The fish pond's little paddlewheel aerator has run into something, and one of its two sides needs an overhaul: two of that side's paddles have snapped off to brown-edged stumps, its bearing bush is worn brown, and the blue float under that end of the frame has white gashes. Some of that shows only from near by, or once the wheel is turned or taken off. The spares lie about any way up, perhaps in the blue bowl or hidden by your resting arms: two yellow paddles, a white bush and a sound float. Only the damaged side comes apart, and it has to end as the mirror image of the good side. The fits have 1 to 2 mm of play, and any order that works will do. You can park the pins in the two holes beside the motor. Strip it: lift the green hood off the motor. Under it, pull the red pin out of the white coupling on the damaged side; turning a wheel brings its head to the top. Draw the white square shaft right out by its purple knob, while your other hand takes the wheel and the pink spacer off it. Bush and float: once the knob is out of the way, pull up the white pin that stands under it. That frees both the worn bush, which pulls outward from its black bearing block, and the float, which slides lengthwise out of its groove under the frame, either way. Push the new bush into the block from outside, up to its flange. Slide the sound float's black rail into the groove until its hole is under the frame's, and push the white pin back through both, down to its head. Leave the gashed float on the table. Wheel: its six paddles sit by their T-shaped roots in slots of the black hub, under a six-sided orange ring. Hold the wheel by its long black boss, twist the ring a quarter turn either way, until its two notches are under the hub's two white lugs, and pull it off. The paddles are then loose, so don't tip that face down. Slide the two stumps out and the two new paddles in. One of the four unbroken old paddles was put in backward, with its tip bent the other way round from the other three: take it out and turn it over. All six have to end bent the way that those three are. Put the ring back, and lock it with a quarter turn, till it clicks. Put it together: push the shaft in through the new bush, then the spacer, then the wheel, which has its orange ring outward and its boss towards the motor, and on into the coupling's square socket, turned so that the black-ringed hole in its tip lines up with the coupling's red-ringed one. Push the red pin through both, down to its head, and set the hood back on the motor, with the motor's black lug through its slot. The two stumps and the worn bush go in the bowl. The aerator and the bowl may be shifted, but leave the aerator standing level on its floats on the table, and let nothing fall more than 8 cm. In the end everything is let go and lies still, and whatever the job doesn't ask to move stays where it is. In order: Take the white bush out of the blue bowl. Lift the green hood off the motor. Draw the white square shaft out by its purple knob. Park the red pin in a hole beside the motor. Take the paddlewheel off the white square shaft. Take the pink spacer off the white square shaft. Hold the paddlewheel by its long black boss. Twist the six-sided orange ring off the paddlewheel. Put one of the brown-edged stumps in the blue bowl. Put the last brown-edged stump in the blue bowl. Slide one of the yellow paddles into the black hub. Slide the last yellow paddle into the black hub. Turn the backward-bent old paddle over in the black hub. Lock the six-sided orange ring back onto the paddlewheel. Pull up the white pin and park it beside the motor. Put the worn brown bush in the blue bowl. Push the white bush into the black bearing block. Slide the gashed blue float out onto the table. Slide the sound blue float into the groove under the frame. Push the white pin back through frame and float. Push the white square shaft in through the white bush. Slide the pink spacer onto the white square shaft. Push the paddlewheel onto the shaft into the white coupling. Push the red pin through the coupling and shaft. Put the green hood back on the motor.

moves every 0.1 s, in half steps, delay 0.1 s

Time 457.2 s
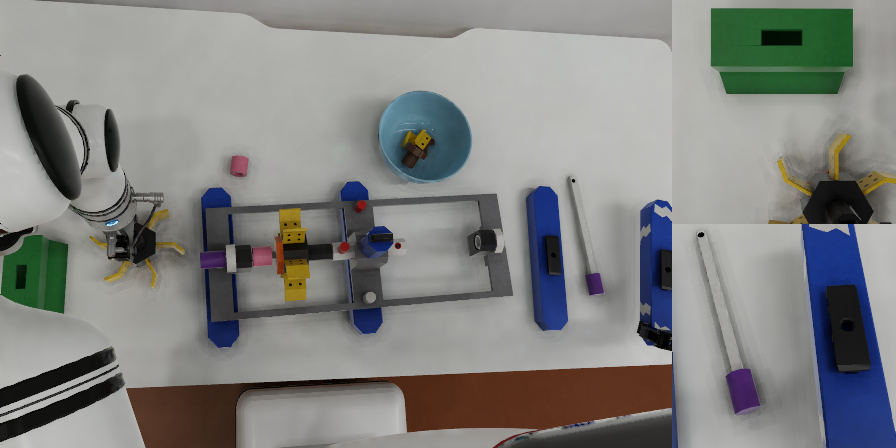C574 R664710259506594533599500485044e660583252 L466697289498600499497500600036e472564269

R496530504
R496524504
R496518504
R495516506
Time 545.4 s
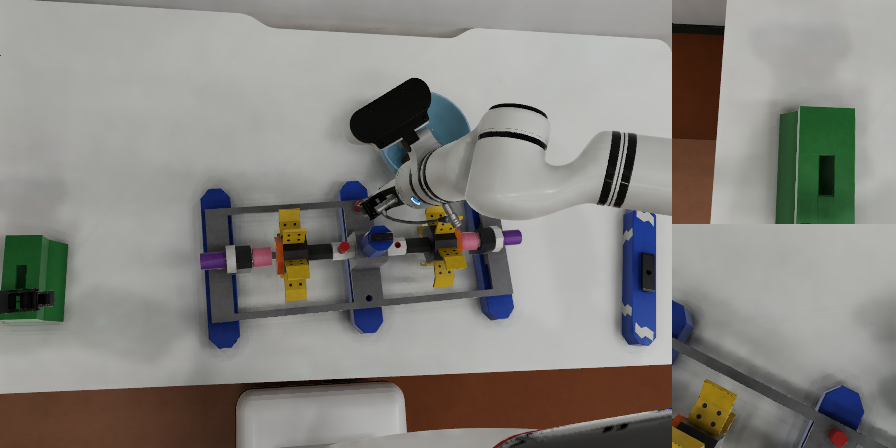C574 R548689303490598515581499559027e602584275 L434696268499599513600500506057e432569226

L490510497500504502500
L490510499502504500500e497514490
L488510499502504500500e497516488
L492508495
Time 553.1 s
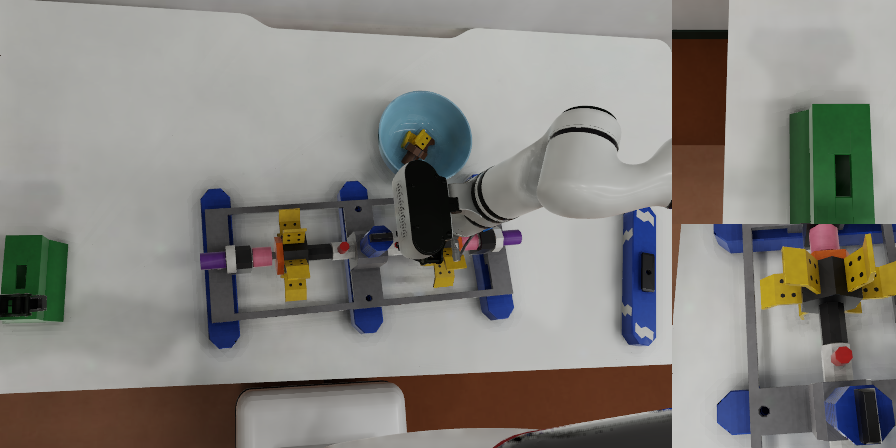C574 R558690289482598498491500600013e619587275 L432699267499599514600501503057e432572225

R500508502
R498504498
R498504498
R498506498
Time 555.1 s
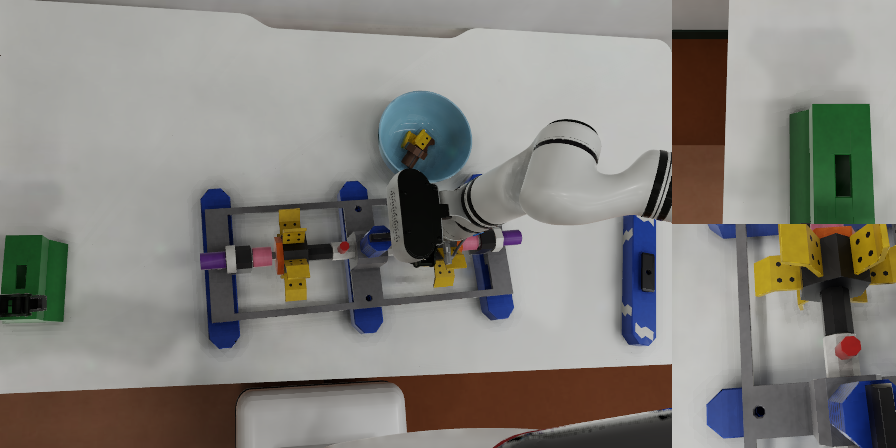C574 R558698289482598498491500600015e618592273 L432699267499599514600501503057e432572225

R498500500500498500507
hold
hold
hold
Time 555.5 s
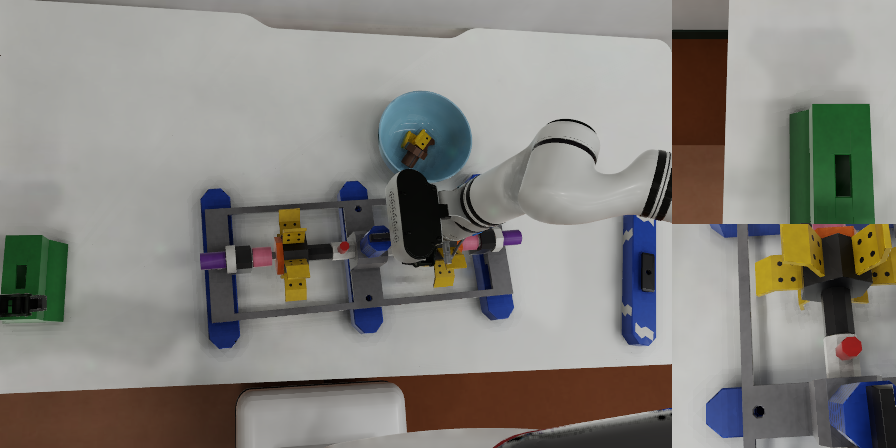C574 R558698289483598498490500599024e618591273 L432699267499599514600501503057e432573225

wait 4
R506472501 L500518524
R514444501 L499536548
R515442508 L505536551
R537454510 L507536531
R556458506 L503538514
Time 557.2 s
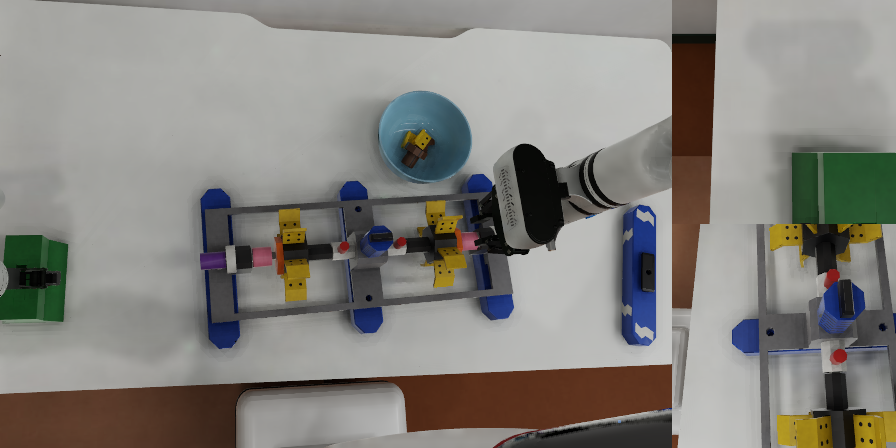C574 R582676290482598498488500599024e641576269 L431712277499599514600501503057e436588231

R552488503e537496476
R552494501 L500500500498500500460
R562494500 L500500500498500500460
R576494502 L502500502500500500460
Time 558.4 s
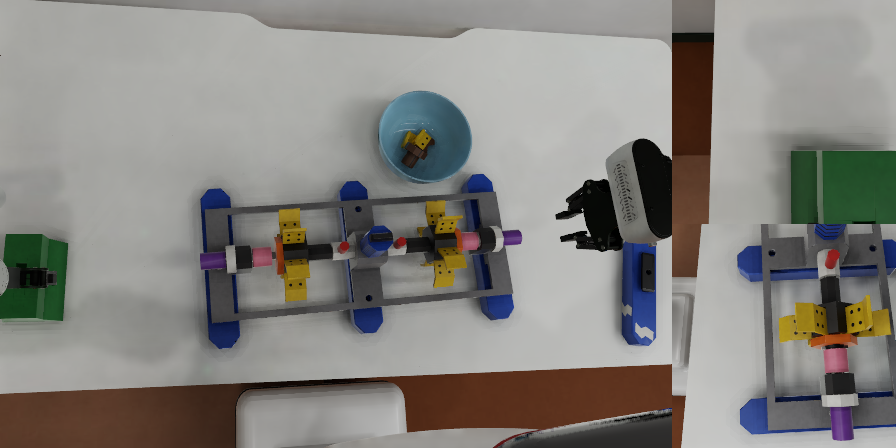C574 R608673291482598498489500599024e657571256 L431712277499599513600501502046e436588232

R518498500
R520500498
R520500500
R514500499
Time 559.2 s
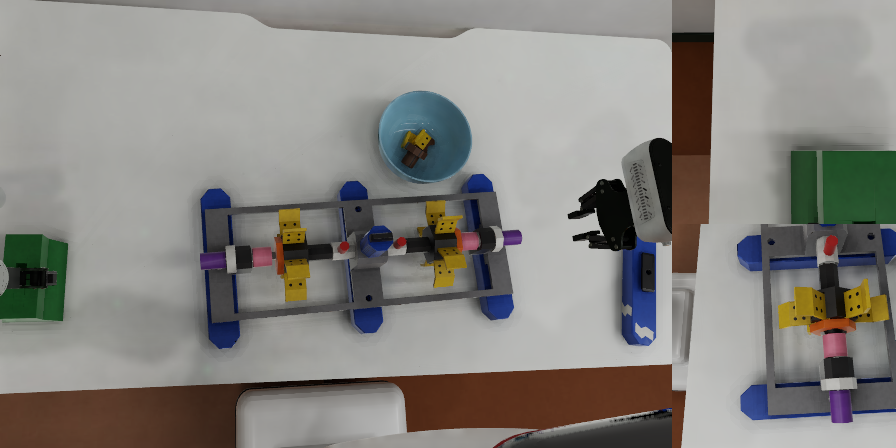C574 R612672291482598498489500599024e659571254 L431712277499599513600501502046e436588231

hold
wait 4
L508466499
L514432497500504500490
L530430501500516502490
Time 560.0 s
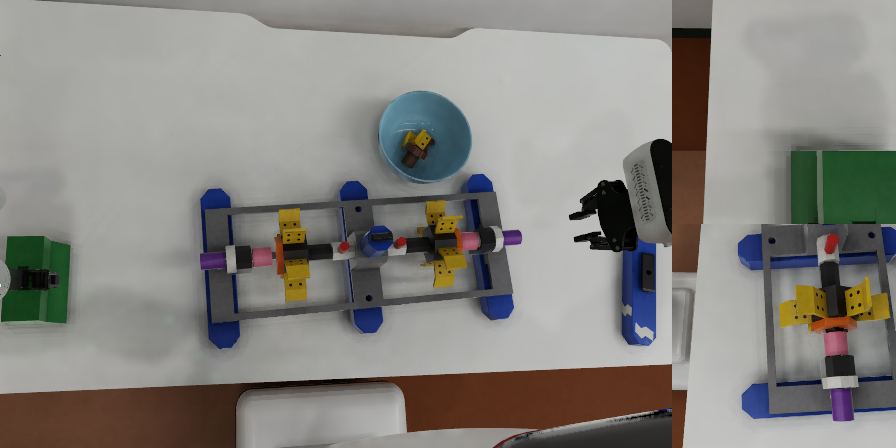C574 R613672290483598498489500599024e659571254 L433708276500599513600500503046e436585231

L545448497500522502490
L561460492498526500490
L538472498500518500490
L540472498500518500490
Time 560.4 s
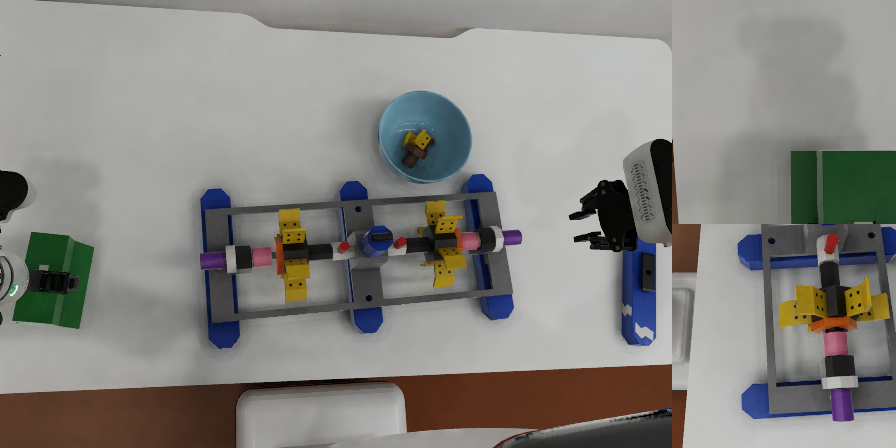C574 R613672291482598498489500599024e659571254 L443699275502599512599500489046e435574232

L551466493498520502490
L565460495498524500490
L540472498500518500490e500486498
L539474494500516500490e500490498
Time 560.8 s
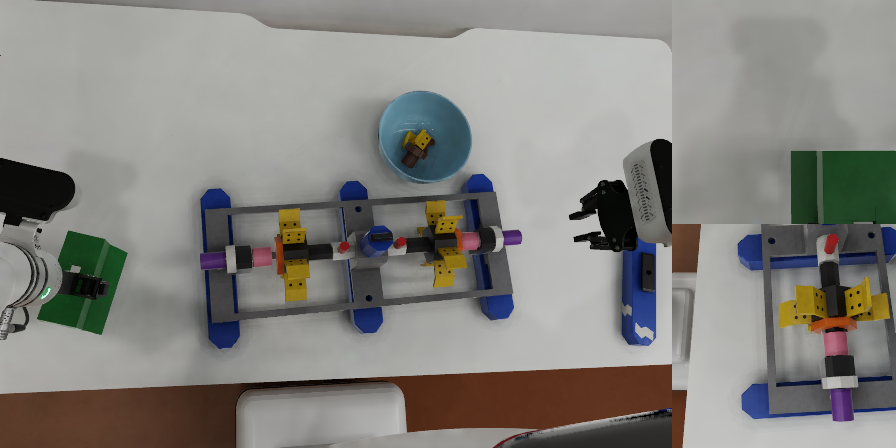C574 R613672291482598498489500599024e659571254 L453693273503599510597499476046e435568234

L550470487498520502490
L563464490498524500490
L542474498498518500490
L540474498498516500490
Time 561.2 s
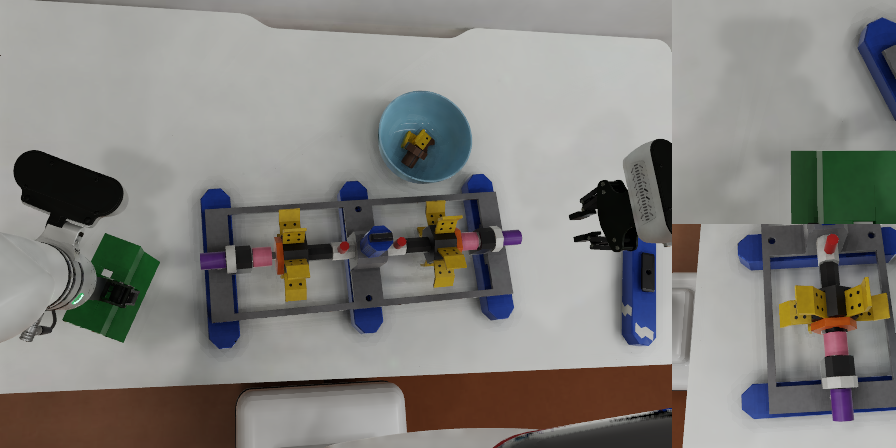C574 R613672291482598498489500599024e659571254 L463687271505600508593499464046e436566236

L555468496498520500490
L567462497500526500490
L542474498500518500490
L544476500500518500490
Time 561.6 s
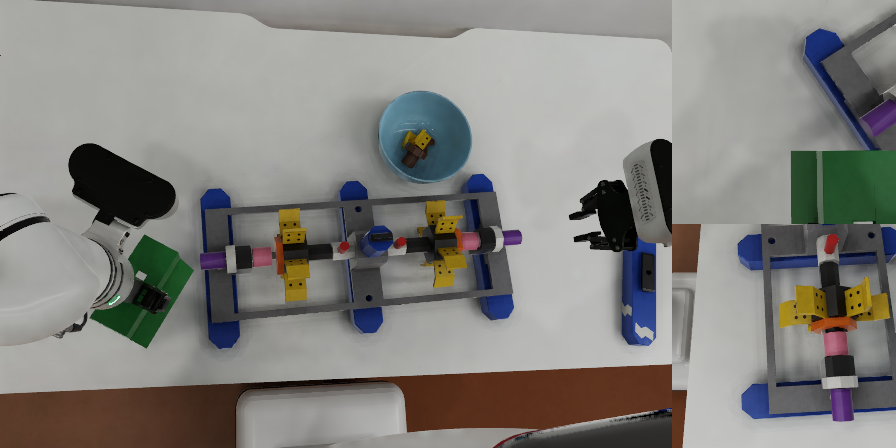C574 R613672291482598498489500599024e659571254 L474681270506600506588498452046e438563239

L556474500500522500490
L574470504500526498490
L548480501500518500490
L550482503500518498490
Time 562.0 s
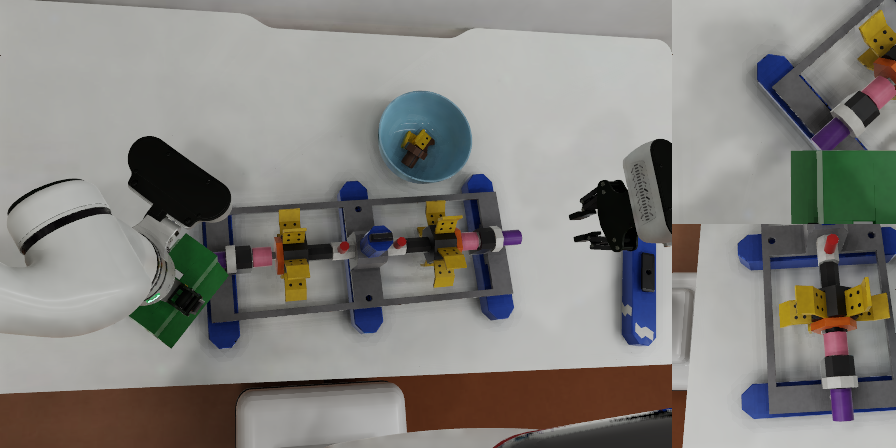C574 R613672291482598498489500599024e659571254 L484677270507600504580497440046e442562244

L560480506500524500490
L575476510500528498490
L554484505500518498490
L551488509502518498490
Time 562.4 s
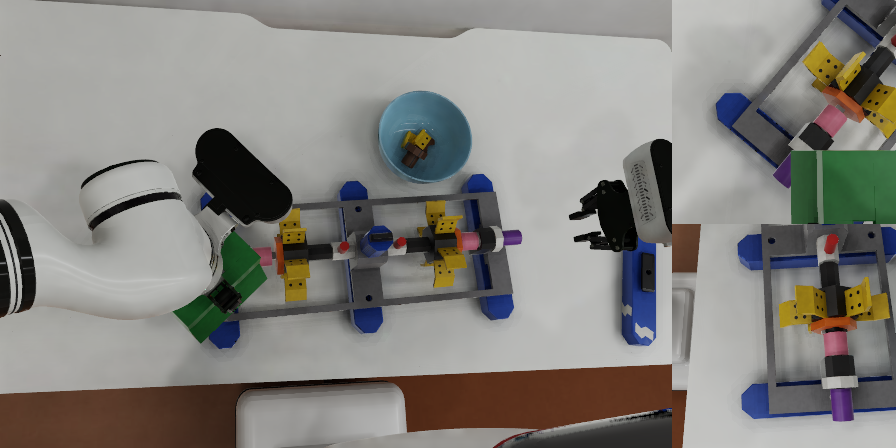C574 R613672291483598498489500599024e659571254 L496673271508600503570497429046e447562251

L559488512502524500490
L575486518502528498490
L549490511500516498490
L549494513502516498490
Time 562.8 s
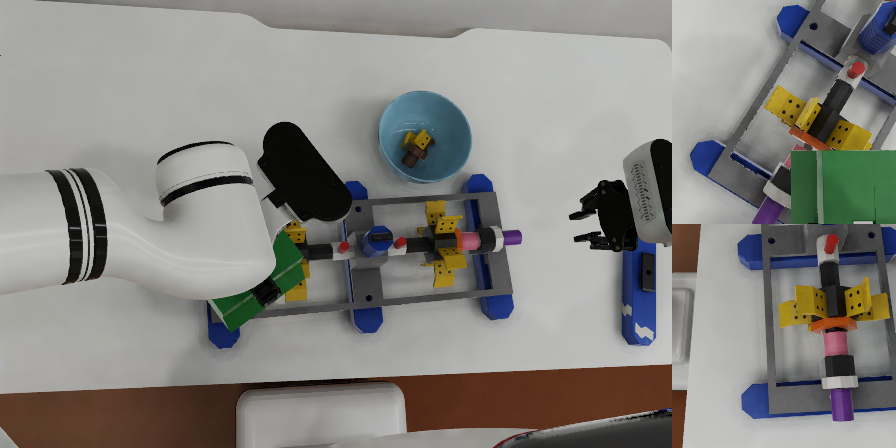C574 R613672291483598498489500599024e659571254 L507670273509600503559497419046e454563258

L558494520502522500490
L576492524502528498490
L549494515502518498490e532518523
L547496513502516498490e532520519
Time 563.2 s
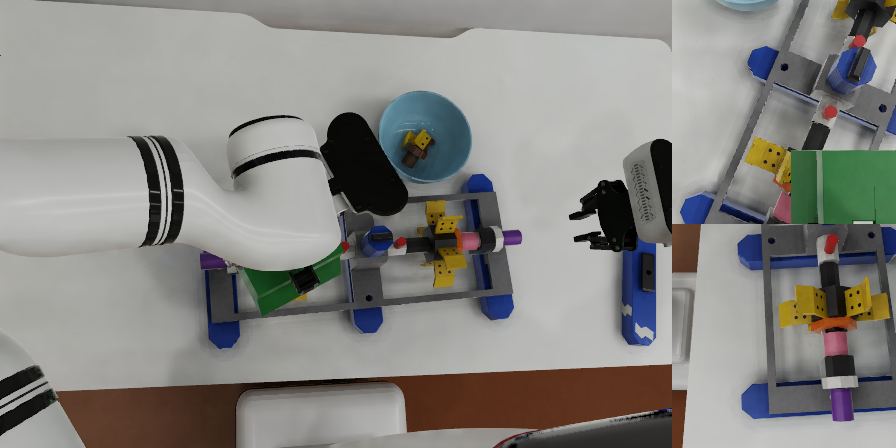C574 R613672291483598498489500599024e659571254 L518669277510599503547497412046e462565264

L556498520502522500490
L574496526502526498490
L549496515502516498490
L547496515502516498490
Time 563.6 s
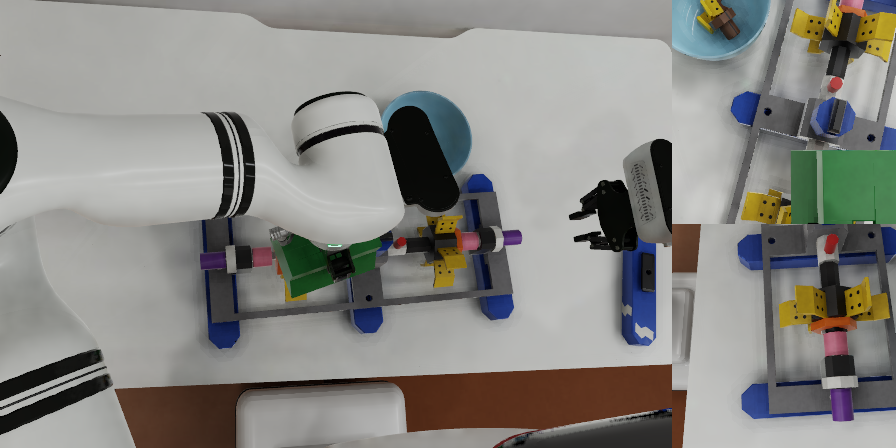C574 R613672291483598498489500599024e659571254 L529668281512599502533498406046e471568268

L560496520502522500490
L576494526502524498490
L549498513502516498490
L539512512502512498490
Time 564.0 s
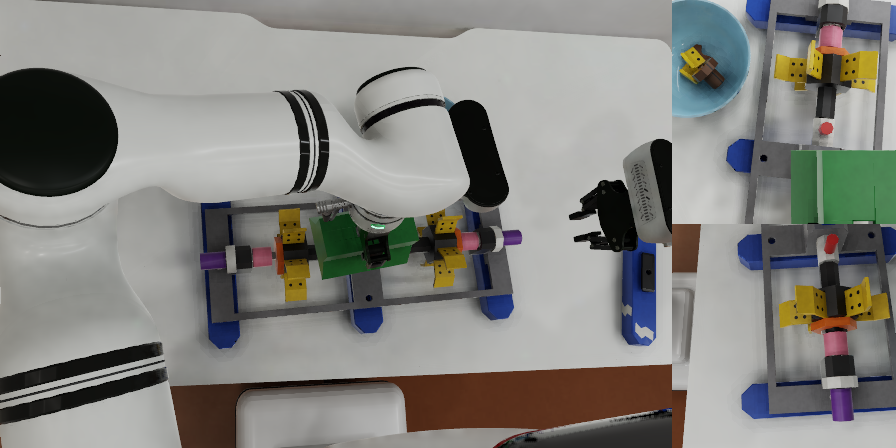C574 R613672291483598498489500599024e659571254 L540668285513599502519500402046e480570271

L539522514502516500490
L541524514502514500490
L527516507500508500490
L512518503
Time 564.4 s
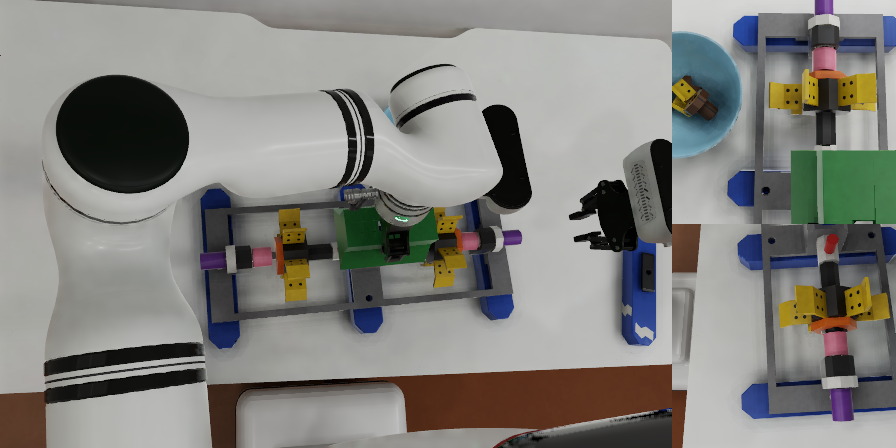C574 R613672291483598498489500599024e659571254 L548672288513599502510500400046e487574273

L504522500
L500524500e498524498
L500520500e498522498
L500516500
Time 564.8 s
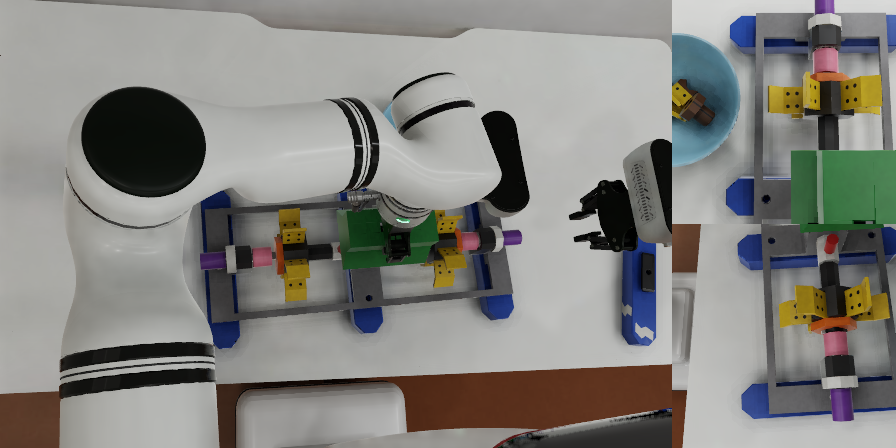C574 R613672291483598498489500599024e659571254 L548675288513599502509500400046e488577273

L500514500
L500516502
L500516502
L500512502
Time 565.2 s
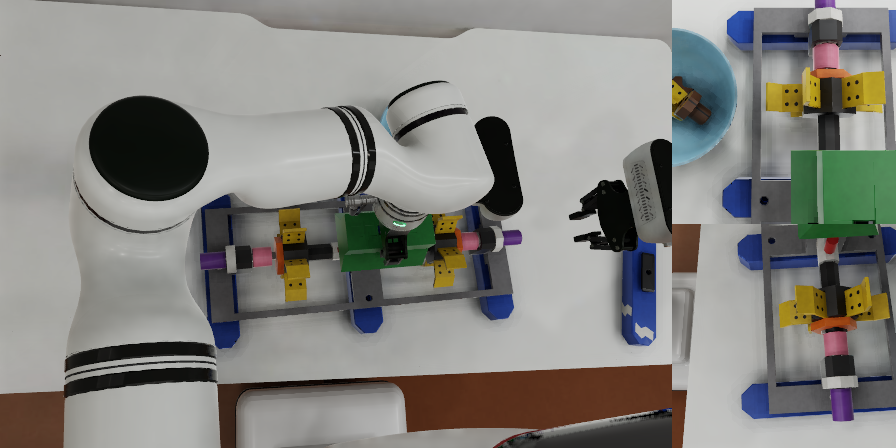C574 R613672291483598498489500599024e659571254 L548678288513599501510500400046e488579272

L500504502
hold
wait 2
L500506502
L500512500
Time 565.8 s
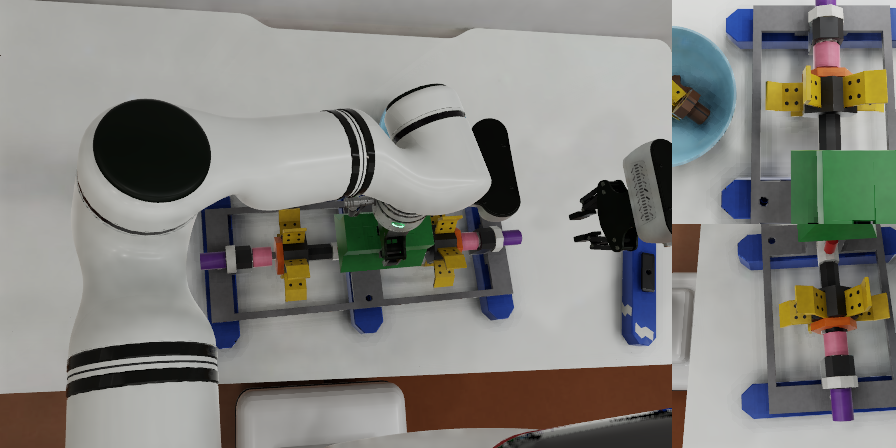C574 R613672291483598498489500599024e659571254 L548679288513599501509500400046e489580272

L498516498
L500516498
L500520500
L500524500
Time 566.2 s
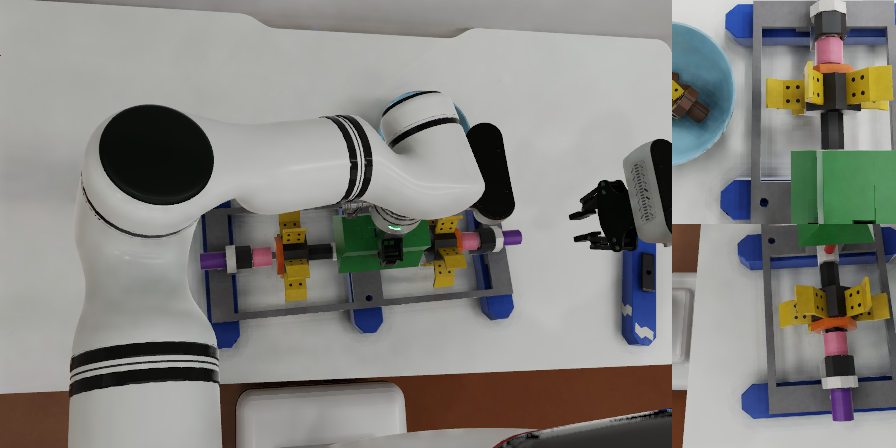C574 R613672291483598498489500599024e659571254 L548682288513599502509500400046e489582272

L500526500
L500522498
L500518498
L500510498
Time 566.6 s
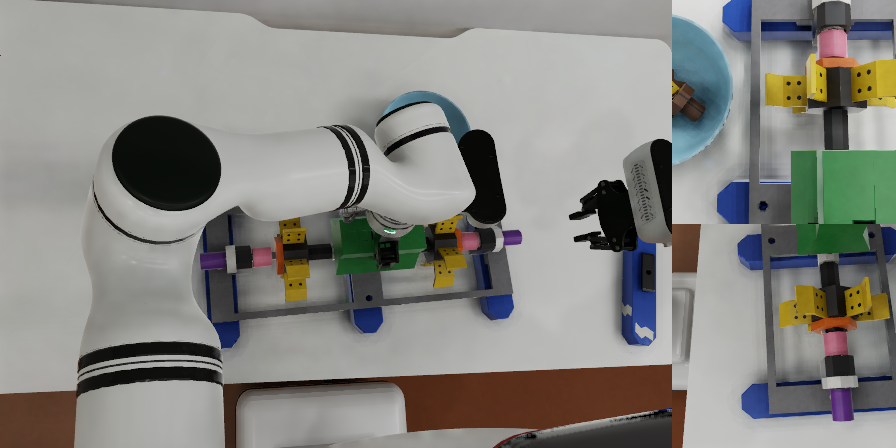C574 R613672291483598498489500599024e659571254 L548686288513599502509500400046e490584272

L502510500
L502512500
L500516500
L500514500
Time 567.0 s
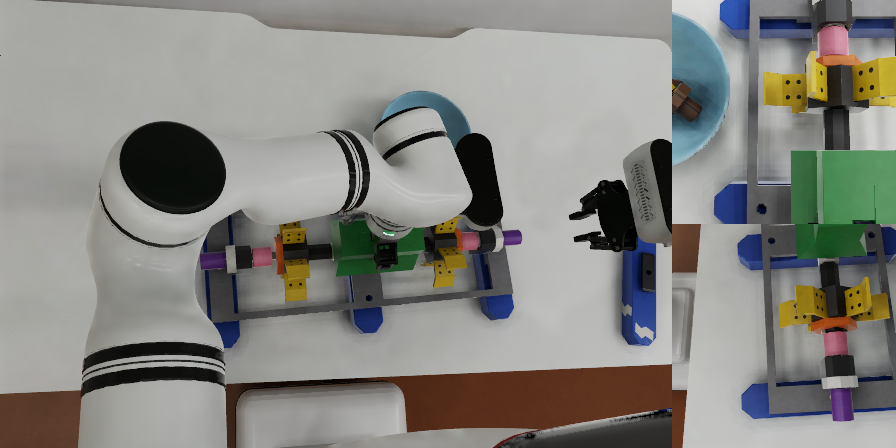C574 R613672291483598498489500599024e659571254 L548689288513599501509500400046e490586271

L500508500
hold
hold
hold
L500500500500500500514
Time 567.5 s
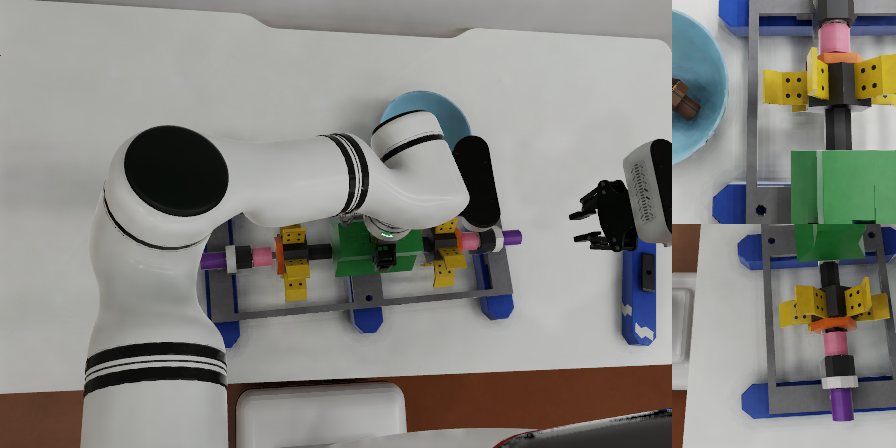C574 R613672291483598498489500599024e659571254 L548690288513599501510500400046e490587271

L500500500500500500512
L500500500500500500511
hold
hold
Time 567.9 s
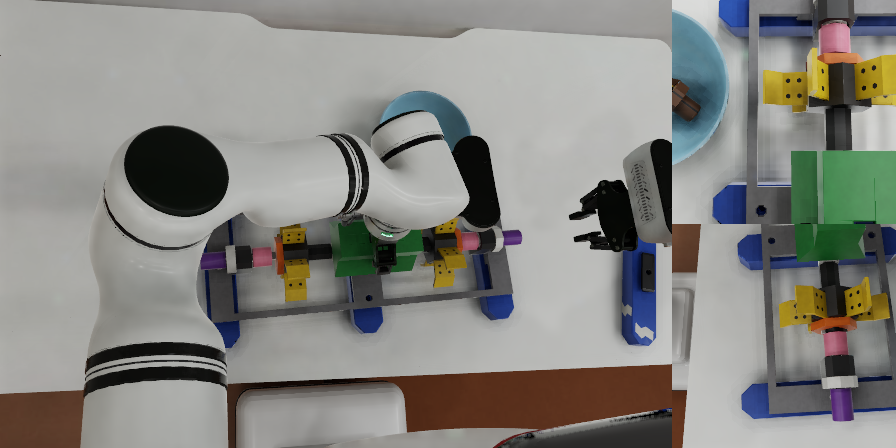C574 R613672291483598498489500599024e659571254 L548690288513599502509500400057e490586271

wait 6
L496470500
L490442499
L491424505
L487424505
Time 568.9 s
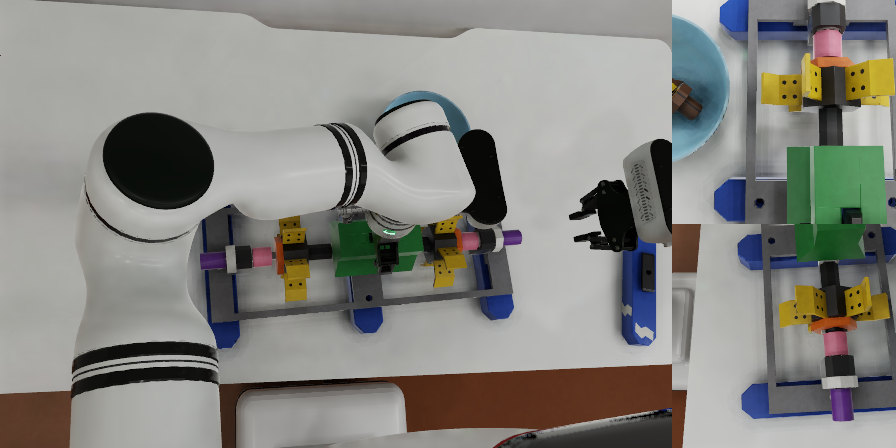C574 R613672291483598498489500599024e659571254 L547683287513599501510500400057e488582272

L468432503
L443442502
L443462502
L457478504
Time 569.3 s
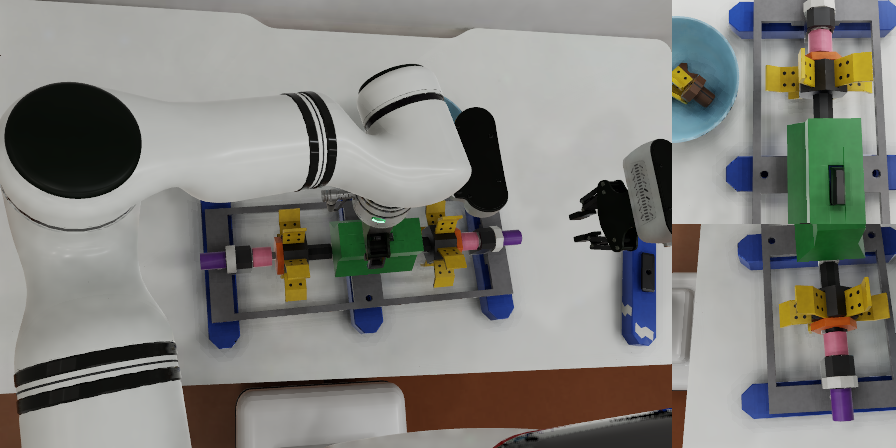C574 R613672291483598498489500599024e659571254 L540671287513599501509500400057e480574271

L472486501e467500491
L478490500e473502491
L482494500
L484492500
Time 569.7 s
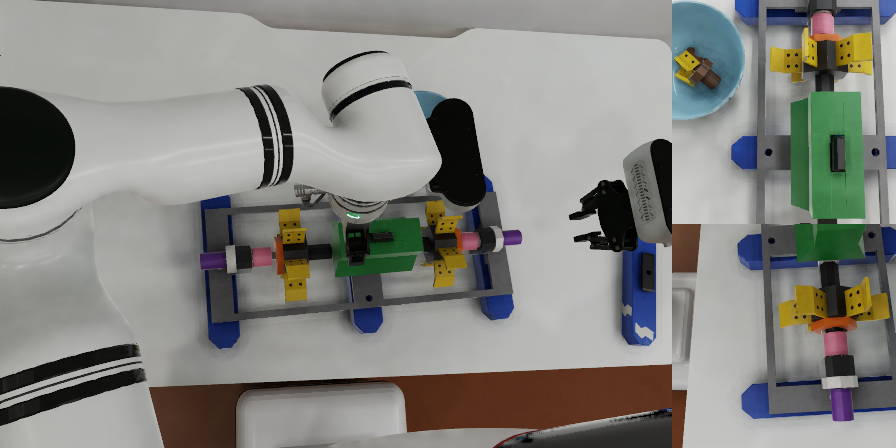C574 R613672291483598498489500599024e659571254 L535668287513599501509500400057e474573270

L486492501
L486494499
L486494499
L490494499
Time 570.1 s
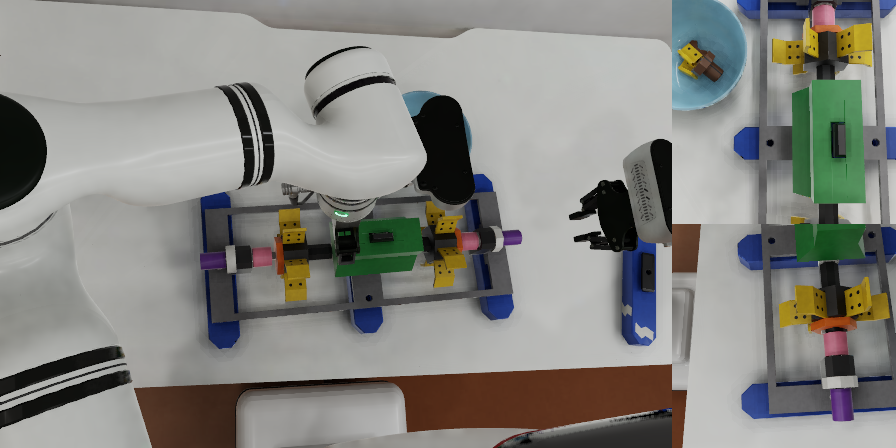C574 R613672291483598498489500599024e659571254 L532667287513599501509500400057e472572269

L496496500
hold
hold
hold
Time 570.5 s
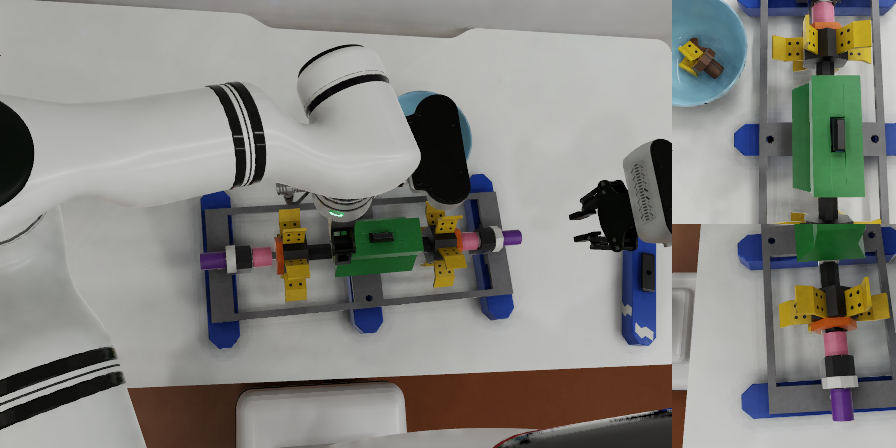C574 R613672291483598498489500599024e659571254 L531667287513599501509500400057e471572269

hold
hold
hold
hold
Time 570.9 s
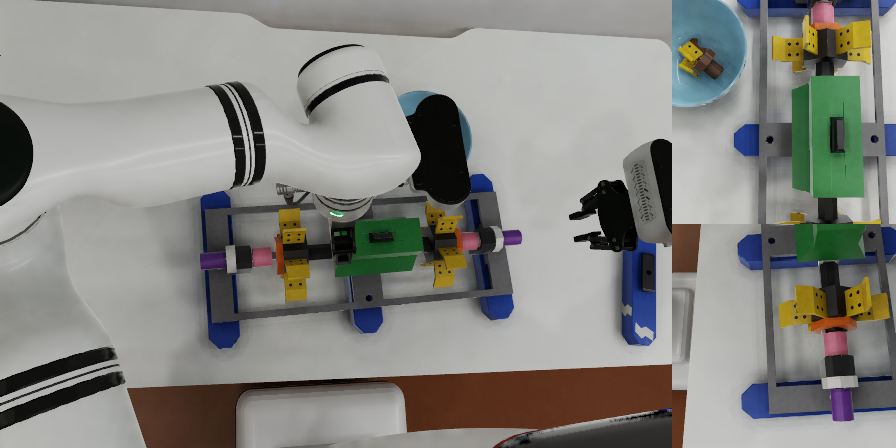C574 R613672291483598498489500599024e659571254 L531666287513599501509500400057e471571269

hold
hold
hold
hold
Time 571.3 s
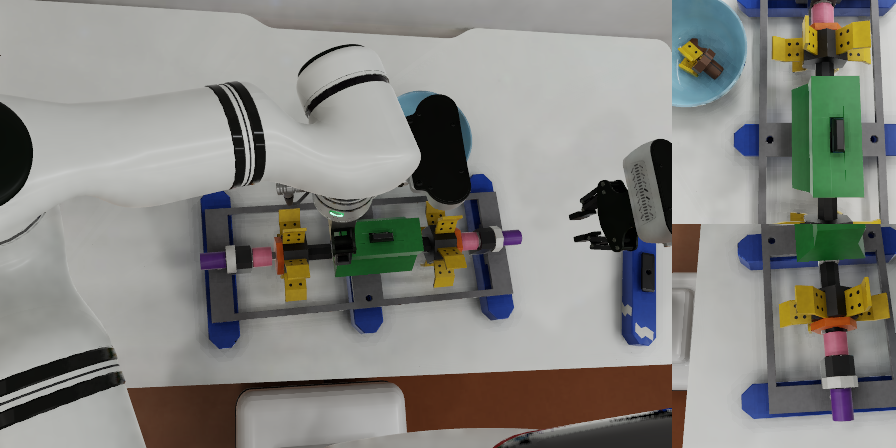C574 R613672291483598498489500599024e659571254 L531666287513599501509500400057e471571269

hold
hold
hold
hold
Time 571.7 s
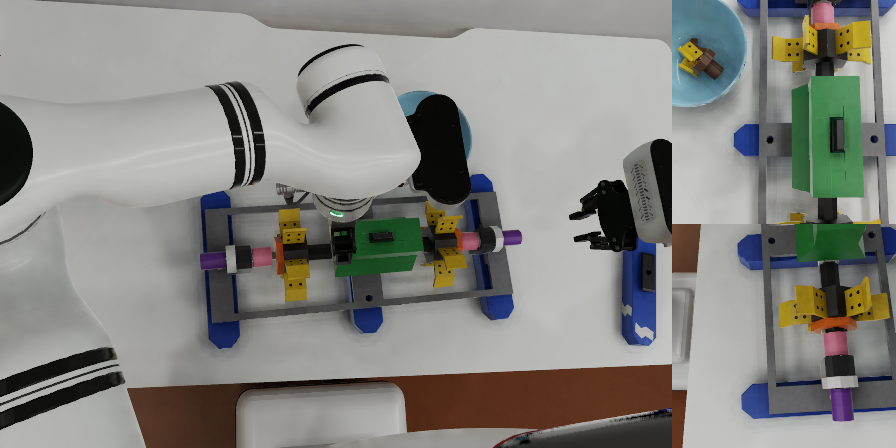C574 R613672291483598498489500599024e659571254 L531666287513599501509500400057e471571269

done
